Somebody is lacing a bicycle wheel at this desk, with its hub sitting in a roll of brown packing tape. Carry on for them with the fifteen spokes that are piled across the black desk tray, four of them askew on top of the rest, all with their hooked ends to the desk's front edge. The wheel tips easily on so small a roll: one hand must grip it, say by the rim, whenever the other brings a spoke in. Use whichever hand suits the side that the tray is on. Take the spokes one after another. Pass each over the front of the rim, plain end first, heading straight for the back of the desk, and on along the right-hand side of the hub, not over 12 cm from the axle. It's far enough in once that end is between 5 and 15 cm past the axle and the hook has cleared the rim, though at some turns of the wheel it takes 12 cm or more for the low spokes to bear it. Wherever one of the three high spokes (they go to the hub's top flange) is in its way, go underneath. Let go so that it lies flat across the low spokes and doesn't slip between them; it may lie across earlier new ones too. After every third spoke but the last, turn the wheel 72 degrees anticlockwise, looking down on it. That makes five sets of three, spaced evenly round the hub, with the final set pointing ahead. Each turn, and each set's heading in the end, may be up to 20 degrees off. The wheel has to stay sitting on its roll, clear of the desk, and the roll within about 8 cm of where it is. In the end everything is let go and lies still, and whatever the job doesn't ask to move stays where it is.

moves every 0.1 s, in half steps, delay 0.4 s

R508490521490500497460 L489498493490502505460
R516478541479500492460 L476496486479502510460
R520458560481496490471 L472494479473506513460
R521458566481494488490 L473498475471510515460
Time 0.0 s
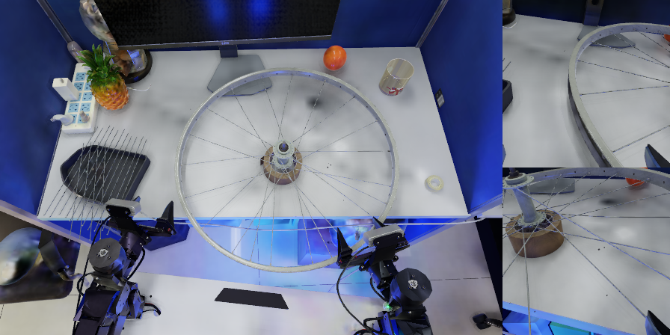C566 R558694300471524593596506529088 L437693314524522594596479480088

R515472553483494492500 L481502476475512513469
R515480553481494492500 L481500476477512512485
R518488558475494491500 L475500474475512513500
R518488554477496490500 L477500476477512512500
R519492552477496490500 L479502474477512512500
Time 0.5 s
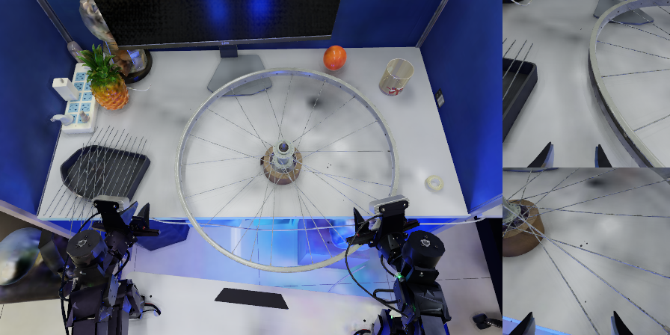C566 R563691311474543586596505526045 L429692310521540589597483485019

R526496558475498491500 L475500472475512513500
R526498558475498491500 L475500474477510512500
R524500558475498491500 L475502474479512510500
R526502560473498491500 L471504473477510510500
R528502559475498491500 L471504473477510510500
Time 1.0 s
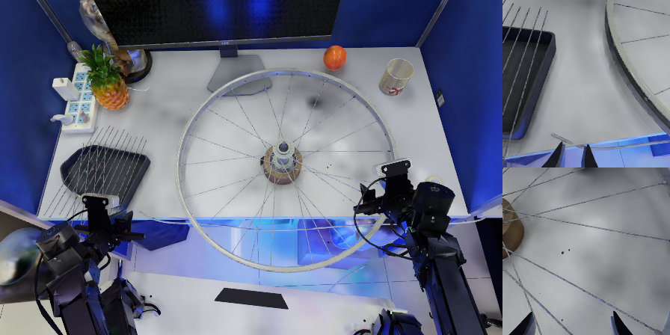C566 R568688325476561576596504528045 L421692305519560578598489485011

R528504557475498491500 L467514469477510512500
R526506560473498491500 L462526468475508513500
R526506560473498491500 L460530468475508513500
R528506557475498493500 L465538473483508510500
R526506554477498492500 L471544477489506507500
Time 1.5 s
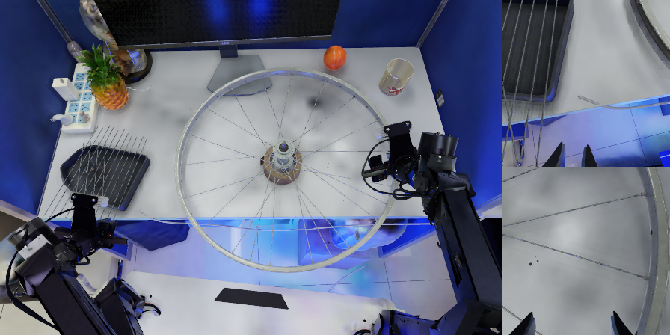C566 R575687342480576562596502528045 L413693300516575564598495482011

R523506546479498494500 L478544482492506505500
R515506531483498496500 L483532490494504503500
R512506521488498497500 L493516495
R512502519490500499500 L500504498
R510502519492500499500
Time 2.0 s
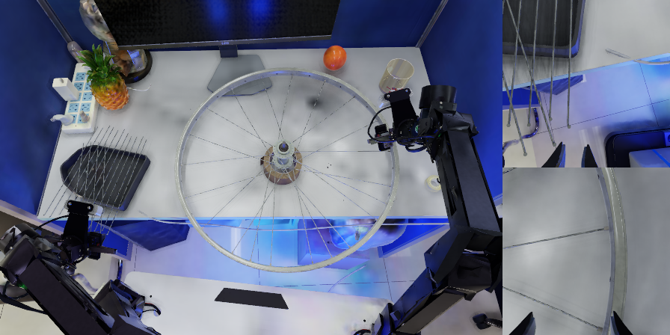C566 R582689359486587547596500529045 L404702293512585551598498480011

R507502513494500499500
R505502510 L504500500
R505500508 L504500500
R505498510496498500500 L504500500
R505498510 L504500500
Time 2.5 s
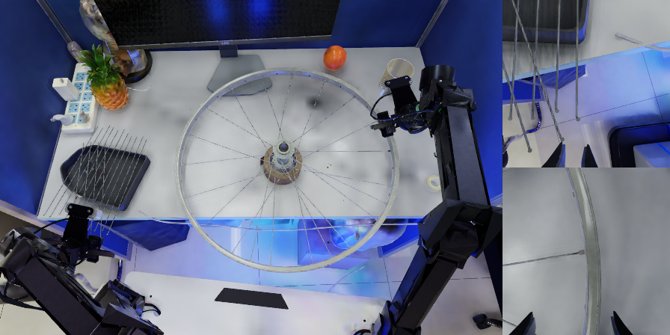C566 R585690366488591540596500529045 L402705292511587549598499479011

R503502506494500501500 L504500502
R500500502 L504500502
hold
R497496494
R498496496
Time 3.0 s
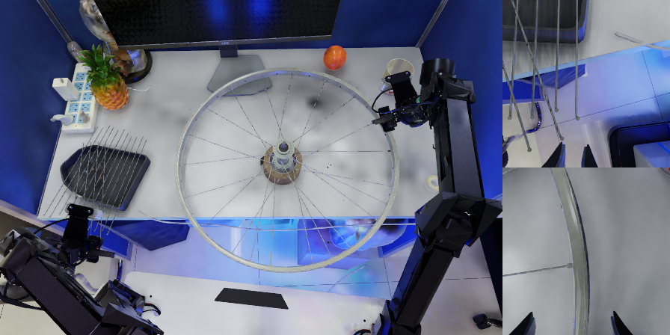C566 R587691370488592538596500529045 L402705292511587549598499478011

R498496496
R498496496
hold
hold
hold
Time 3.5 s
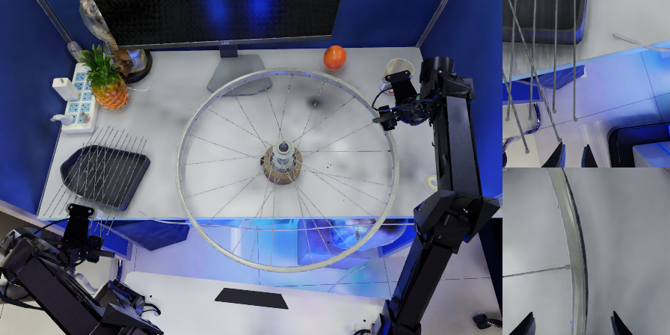C566 R587691370488592537596501529045 L402705292512586549598499478011

R498518500 L502512516
R500540500 L503522532
R500530504 L496516524
R501520506 L490516523500496504500
R499520506 L494520523
R499526506 L494520523
R501516506 L492512517499496506500
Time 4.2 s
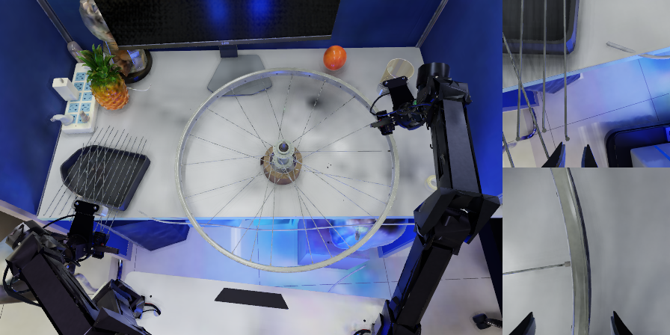C566 R587696369488593535596502529045 L404708295514586549597497476011

R501504506 L491512513499496506500
R498498504 L491512511
R498496504 L491512511
R500496504 L491512511
R500496504 L493512511
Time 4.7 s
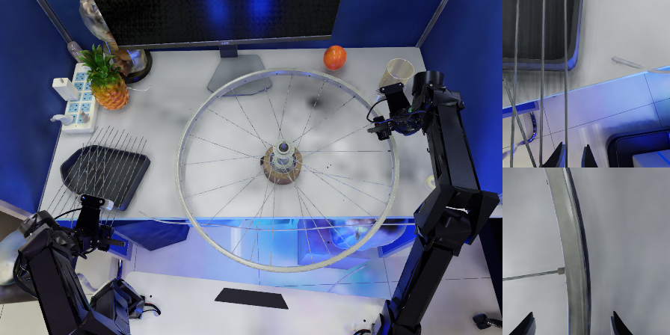C566 R587702369488593536596501529045 L405711300514586549597498476011

R498496502 L493512511
L491508507
L490504503
L490500503
L492500501
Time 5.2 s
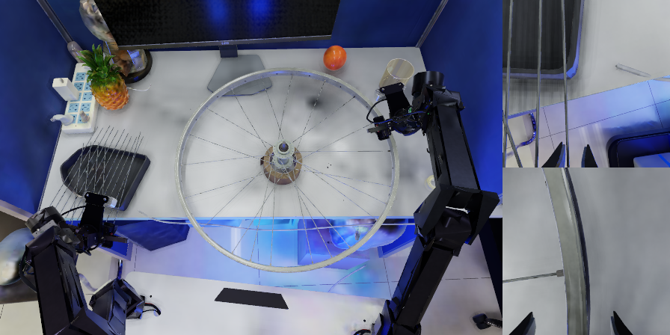C566 R587702369488592536596501529045 L405714302514586549597498477011

L492500501
L490500501
L494500501
L496500500
hold
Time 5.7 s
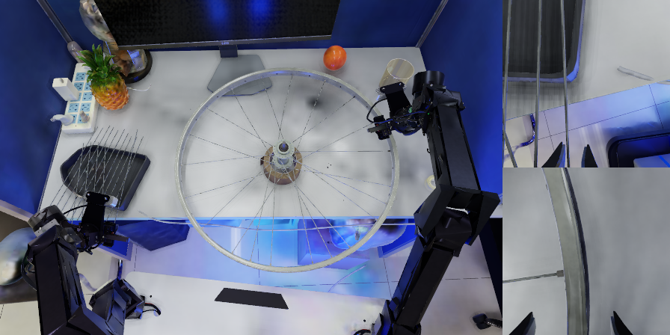C566 R587701369488592537596501529045 L405715303513586549597498477011

hold
hold
R500500500500500500460 L500500500500500500489
R500500500500500500460 L500500500500500500489
R500500500500500500471
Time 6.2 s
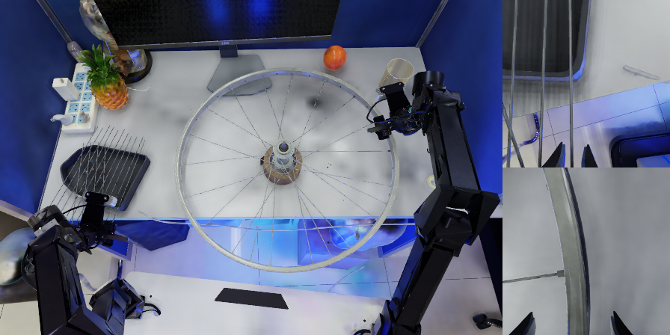C566 R587701369488592537596501529045 L404715303512587549597499478011

R496500500500498502488
R496500500500498502487
R496500500500498502487
L500484500
L500468500
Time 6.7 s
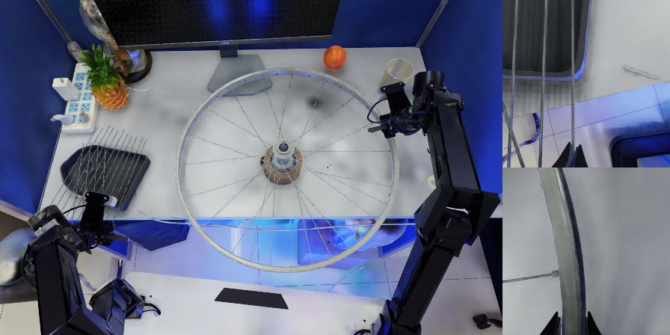C566 R587701369489592537596500529013 L404715303511587549597500478001

L500474500
L507480493
L511480491
L509478493
L509484493
L507486493
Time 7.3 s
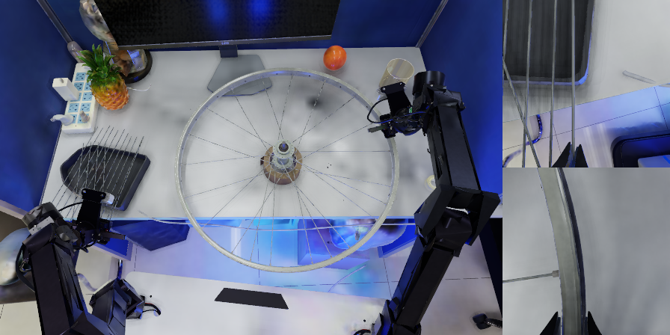C566 R587701369489592537596500529013 L404711303511586549598500478001

L507486493
L507486493
L507486493
L506490495
L504496498
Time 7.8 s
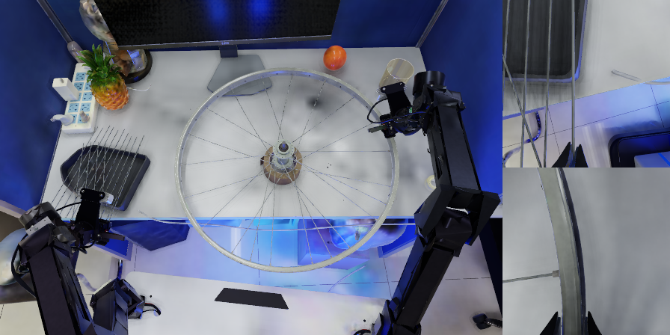C566 R587701369489592537596500529013 L405707302511586549598500478001

hold
hold
hold
L528484497499498494500
L554470496499494492500
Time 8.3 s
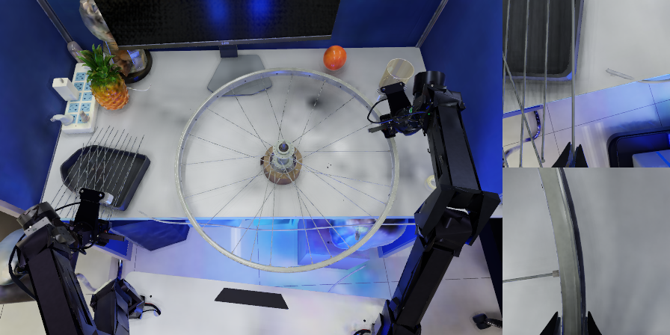C566 R587701369489592537596500529013 L406705301511587549598500478001

L550474497499494492500
L549478491497490490500
L557472490495490488500
L565466487497488488500
L543478491497488490500
L541482488495488490500
L553476485495490490500
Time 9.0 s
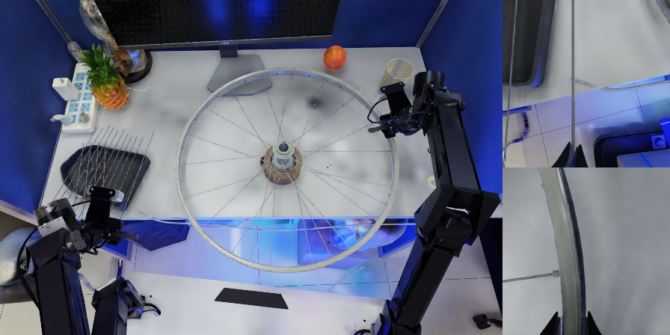C566 R587701369489592537596500529013 L418699301515586549598495479001

L562470481497488490500
L539480488497486492500
L537482486497486492500
L550476481497488492500
L560472476499488490500
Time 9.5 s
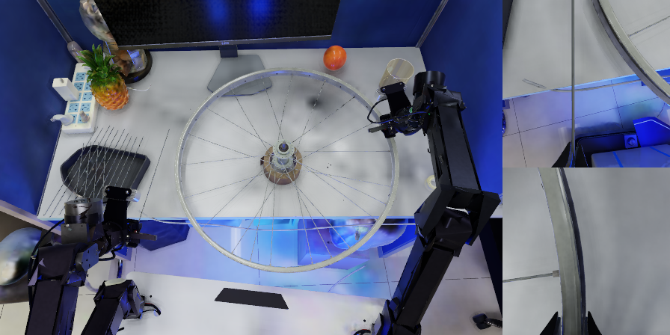C566 R587701369489592537596500529013 L432692297520585548598488482001

L535482486499484492500
L533484485497484492500
L548480477497488492500
L557476470499488492500
L534484482499486494500
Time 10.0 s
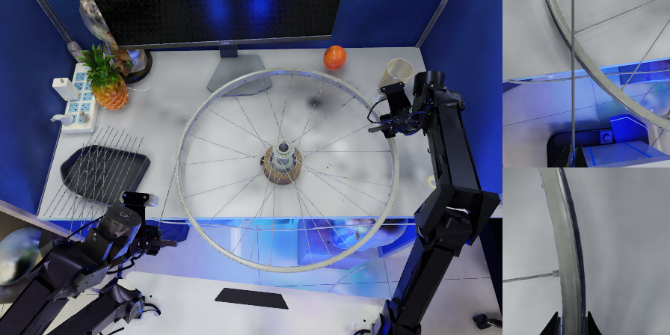C566 R587701369488592537596500529013 L445686292524585547597481486001

L532486481499486494500
L545482471501488492500
L555480466501488490500
L534486480501488494500
L534488478501490494500
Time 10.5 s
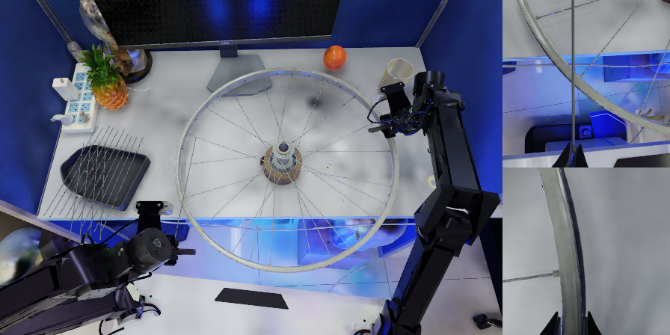C566 R587701369488592537596500529013 L457682286527585545596475491001

L545488467501492492500
L554486460501492490500
L536490476501492494500
L536490476503492492500
L545490467503492492500
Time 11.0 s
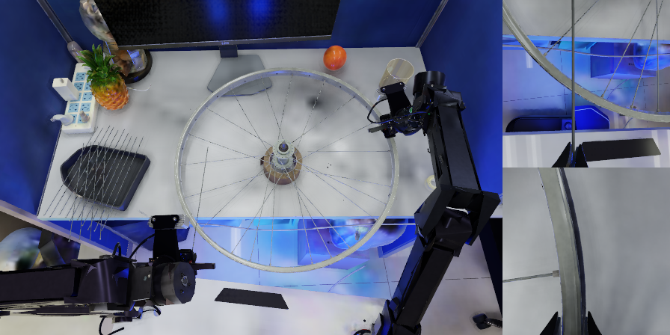C566 R587701369488592537596500529013 L468679277530584545595469495001

L554492458503494492500
L538494476503494492500
L538496474503494492500
L547496465503494490500
L558498454503494490500
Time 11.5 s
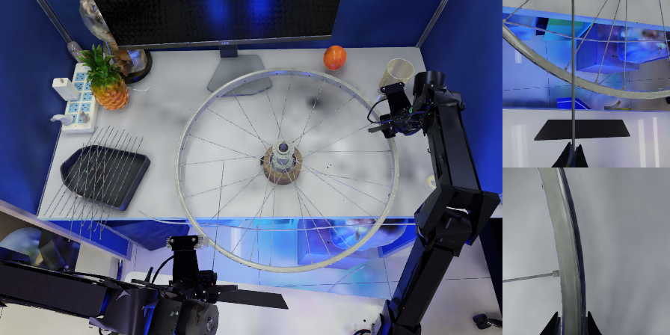C566 R587701369488592537596500529013 L480678267533584544594465498001

L539496472505494491500
L539500472505496491500
L545500465505496489500
L554504454503496490500
L539500470503496492500
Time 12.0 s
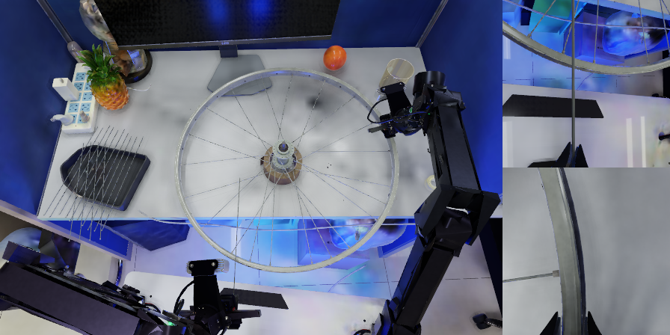C566 R587701369488592537596500529013 L491678257536582544592460500001

L537502470505496491500
L544504461505498491500
L551510452505498489500
L537506470505498491500
L535506470505498491500
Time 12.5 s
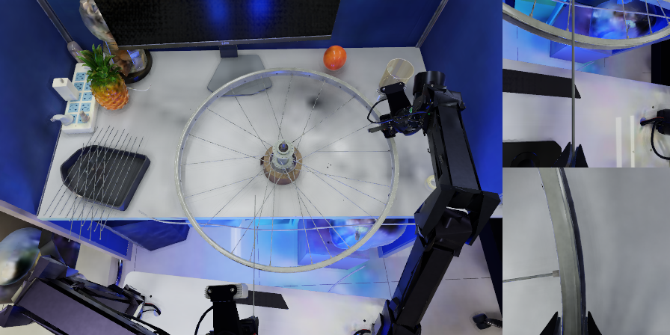C566 R587701369488592537596500529013 L500680247539580545589455502001

L542508461505498491500
L549514451505498489500
L535508470505498491500
L535506470505498491500
L542508461507498491500
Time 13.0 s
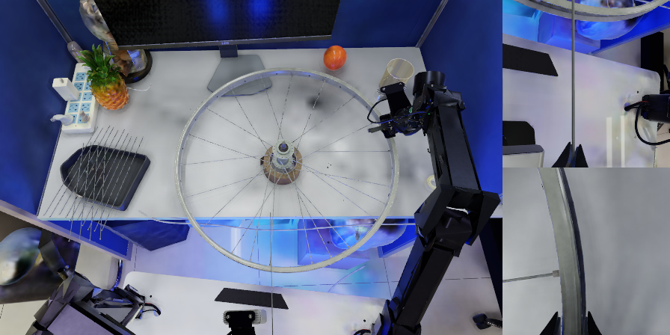C566 R587701369488592537596501529013 L510683236543578546587451502001

L547516451507498491500
L533510468505498493500
L533508470505498491500
L542508463507498491500
L547516453507498491500
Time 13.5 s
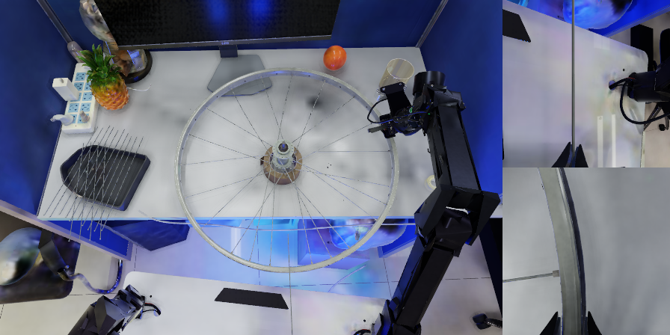C566 R587701369488592537596501529013 L520687225547575547584446502001

L531510469507498493500
L534508474508498495500
L543510467507498493500
L550518461508500495500
L530510479508500497500
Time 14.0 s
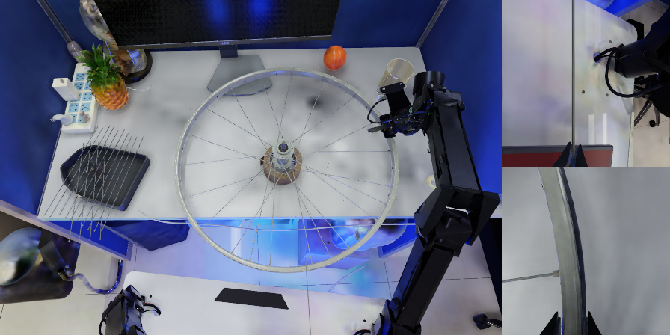C566 R587701369488592537596501529013 L530692213550572548582442502001

L513502529507500505500
L509496567505500514500
L514496581504500520500
L508494580502502520500
L498494577502504520500
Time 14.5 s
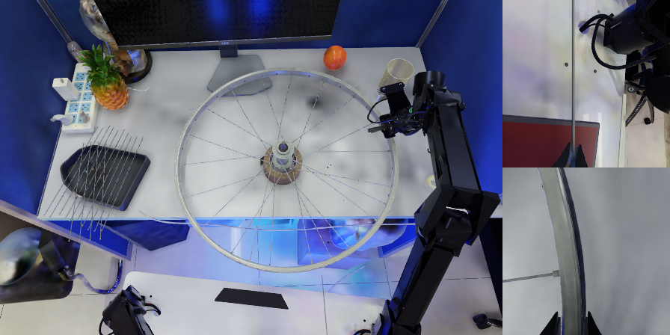C566 R587701369488592537596501529013 L538696205551571548581441501001

L494492577500504520500
L495492551501504514500
L496494555502504516500
L492494563502504520500
L492492581500504522500
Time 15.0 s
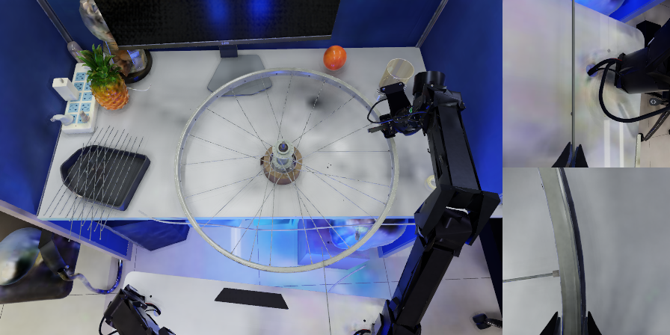C566 R587701369488592537596501529013 L540697223540578549588453502001

L494490559501502514500
L493490553501504514500
L492492559500506520500
L494492581500504522500
L494496559502504516500
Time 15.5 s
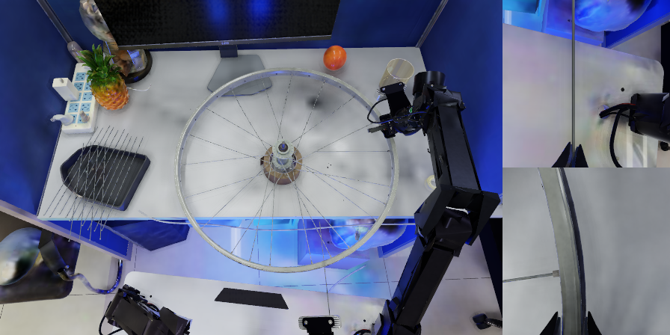C566 R587701369488592537596501529013 L540697238529583547594465503001

L491502551502506518500
L492502559500506518500
L492500581500504520500
L494500559502502516500
L493500551501504512500
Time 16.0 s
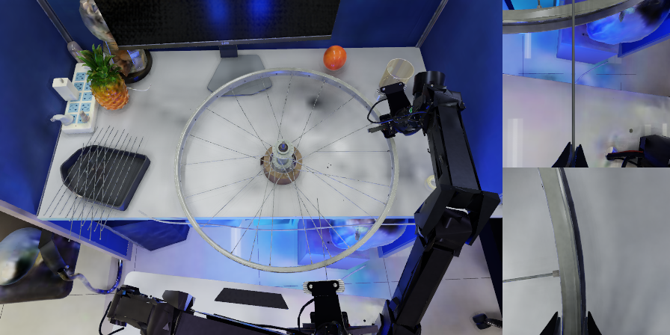C566 R587701369488592537596501529013 L540696251520587545597476503001

L492502557499506512500
L494500579499504510500
L494498559501502508500
L497502551501504506500
L498502557501506506500
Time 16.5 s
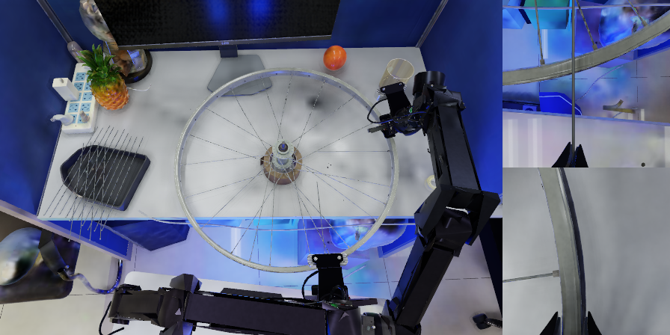C566 R587701369488592537596501529013 L540697265512590543599486502001

L498502579
L496500559
L499502552
L500504558
L498506579
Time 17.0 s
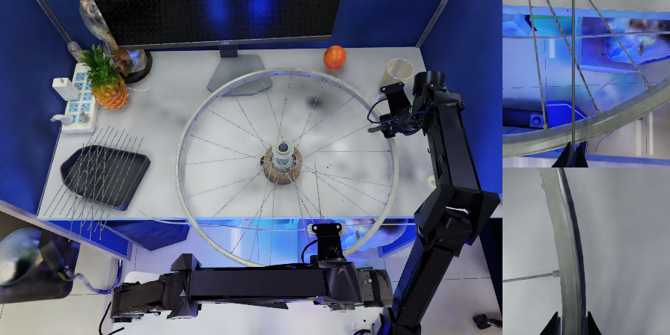C566 R587701369488592537596501529013 L539697280508591541600490502001

L498504559
L499504552506502501500
L501506552508504501500
L500506560508502501500
L498506559508502503500
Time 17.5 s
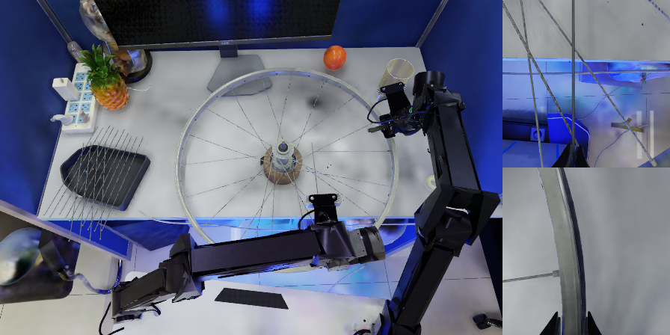C566 R587701369488592537596501529013 L538698297507591541600491503001

L498502538508502503500
L499504528506502503500
L498506524504502504500
L497508526505502506500
L496506524505500506500
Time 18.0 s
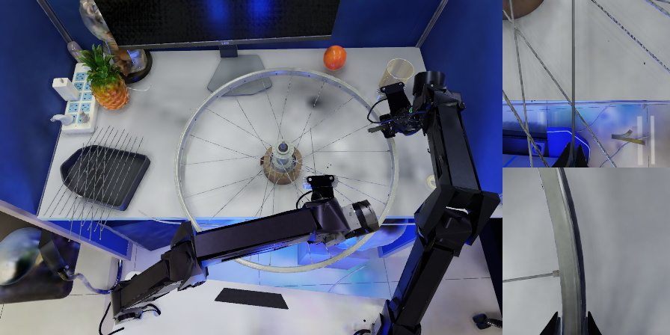C566 R587701369488592537596501529013 L538700307508590543600491501001

L498504520504500504500
L494504519505502506500
L494504519505502506500
L496504521504500504500
L495500515
